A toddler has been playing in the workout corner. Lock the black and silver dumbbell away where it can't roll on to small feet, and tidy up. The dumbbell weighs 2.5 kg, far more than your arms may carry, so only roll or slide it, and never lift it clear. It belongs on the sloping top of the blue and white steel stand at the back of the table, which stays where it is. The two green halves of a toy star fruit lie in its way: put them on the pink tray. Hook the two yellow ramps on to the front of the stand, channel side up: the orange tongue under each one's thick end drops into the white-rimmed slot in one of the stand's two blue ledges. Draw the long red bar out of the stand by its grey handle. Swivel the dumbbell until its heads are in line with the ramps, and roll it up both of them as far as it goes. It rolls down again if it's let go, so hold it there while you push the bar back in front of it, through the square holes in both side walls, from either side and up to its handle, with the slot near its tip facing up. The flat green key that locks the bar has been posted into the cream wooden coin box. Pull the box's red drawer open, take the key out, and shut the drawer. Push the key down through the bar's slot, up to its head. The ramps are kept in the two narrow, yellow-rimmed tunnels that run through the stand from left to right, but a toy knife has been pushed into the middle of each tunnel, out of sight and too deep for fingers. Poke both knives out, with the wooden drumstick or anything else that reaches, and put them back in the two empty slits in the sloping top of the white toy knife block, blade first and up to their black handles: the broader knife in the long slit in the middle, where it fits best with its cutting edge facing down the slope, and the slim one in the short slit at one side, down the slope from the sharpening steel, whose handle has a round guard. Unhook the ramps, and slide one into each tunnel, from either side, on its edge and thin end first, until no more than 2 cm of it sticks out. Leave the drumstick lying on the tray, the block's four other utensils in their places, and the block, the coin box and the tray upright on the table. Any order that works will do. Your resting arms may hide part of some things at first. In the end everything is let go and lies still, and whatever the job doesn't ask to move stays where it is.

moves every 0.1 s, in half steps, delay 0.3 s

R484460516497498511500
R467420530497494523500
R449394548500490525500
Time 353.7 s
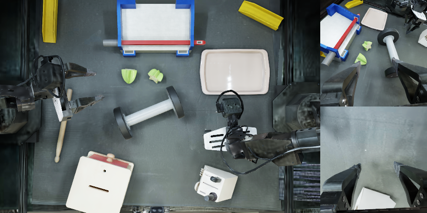C588 R548707235489599507599510510061 L462673271586548519532480407061

R438390557503486523500
R425400566507478516500
R419410572511472508500
R435438559508478503500
R453462541506486500500
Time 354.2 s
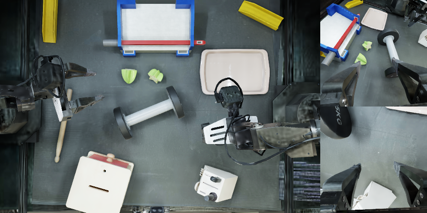C588 R539689245477597505595522522061 L462673271586548519532480407061

R465474527503488500500
R467478524504488501500
R466476525504488501500
R467478527504490499500
R473480521503492500500
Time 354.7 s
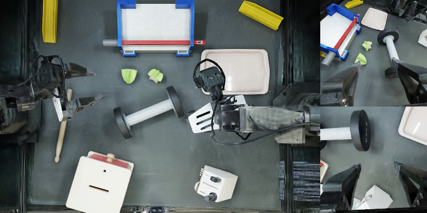C588 R530682253477597507591519537061 L462673271586548519532480407061

R472482523503492500500
R470484524503490500500
R467484527503488500500
R467482530503486500500
R467482530503486497500
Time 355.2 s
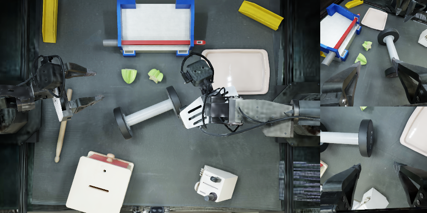C588 R525681258480598507588515545061 L462673271586548520532480407061

R473484524503490500500
R472486523503490500500
R469488525501488499500
R466488528501486499500
R467488530501486499500
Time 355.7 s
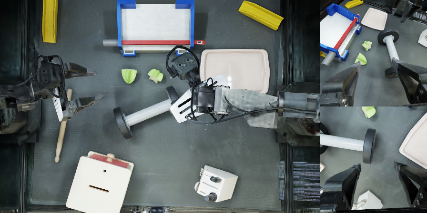C588 R521680262483598507583511554061 L462673271586548520532480407061

R467488530501488499500
R466488528501486499500
R467492530501486499500
R470494530500486500500
R467494530500488500500
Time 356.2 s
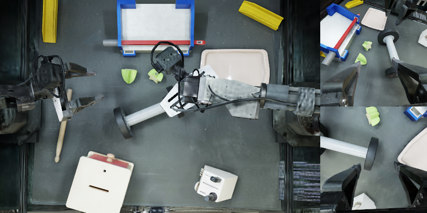C588 R515681267488599506577506564061 L462673271586548520532480407061

R467494530500488500500
R475488523500492500500
R476490521500492500500
R475494523499490501500
R472496525499488501500
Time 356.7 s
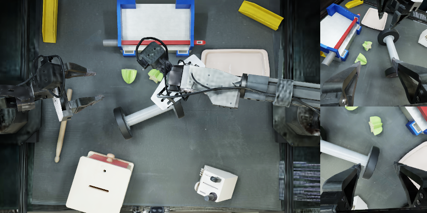C588 R511684272492600504570503572061 L462673271586548520532480407061

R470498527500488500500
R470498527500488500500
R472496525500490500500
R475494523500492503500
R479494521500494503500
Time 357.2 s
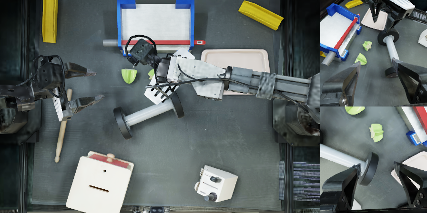C588 R507687276496600503562500579061 L462673271586548520532480407061

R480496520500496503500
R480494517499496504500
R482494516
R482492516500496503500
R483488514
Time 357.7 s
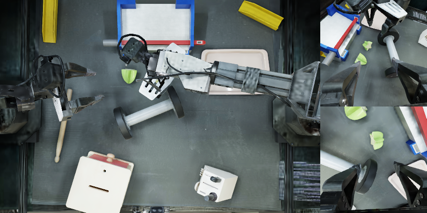C588 R504691278499600501557500582061 L462673271586548520532480407061

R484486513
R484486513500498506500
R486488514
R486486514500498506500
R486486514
